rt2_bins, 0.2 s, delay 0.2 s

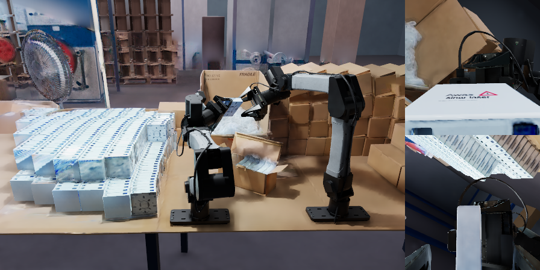R 279 69 308, -15 94 -30, -78 -30 -55, 67. L 234 138 316, 73 -68 10, -45 -37 81, 86. Camera -912 252 664, 93 -3 -37, -3 -100 0

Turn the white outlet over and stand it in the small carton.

0 127 132 127 129 128 128 80 128 128 128 128 128 128 140
